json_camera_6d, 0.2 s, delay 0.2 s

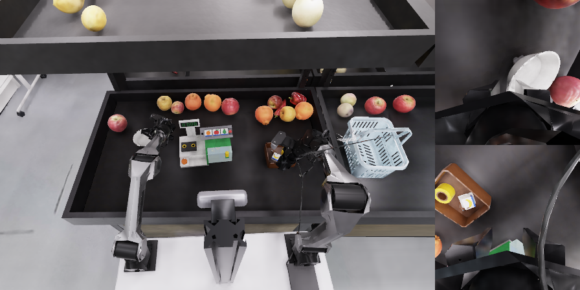R 261 62 999, -24 35 90, -60 68 -43, 43. L -326 -36 1271, -48 21 85, -87 -20 -44, 24. Camera 1084, -2 -54 -84
{"right": {"position": [0.261, 0.062, 0.999], "rotation": [0.761, 0.647, -0.047, -0.600, 0.676, -0.427], "gripper": 0.043}, "left": {"position": [-0.326, -0.036, 1.271], "rotation": [-0.083, 0.957, -0.277, -0.874, -0.203, -0.442], "gripper": 0.024}}

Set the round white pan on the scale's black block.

{"right": {"position": [0.261, 0.062, 0.999], "rotation": [0.761, 0.647, -0.046, -0.601, 0.677, -0.426], "gripper": 0.044}, "left": {"position": [-0.325, -0.042, 1.271], "rotation": [-0.090, 0.964, -0.249, -0.878, -0.195, -0.438], "gripper": 0.024}}
